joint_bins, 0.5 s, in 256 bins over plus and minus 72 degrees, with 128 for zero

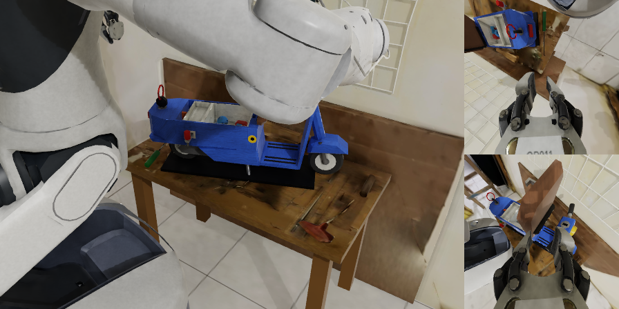R joints -43 -20 24 -94 -29 -42 13, 455 -186 336, 33 82 -47, 93 -37 0, 39. L joints 1 6 29 -125 130 -35 32, 271 298 312, 15 -41 -90, -55 72 -42, 20. Camera -219 -780 684, 54 64 -55, 76 -65 0

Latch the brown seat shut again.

131 119 128 134 129 129 133 82 128 128 128 128 128 128 128 41
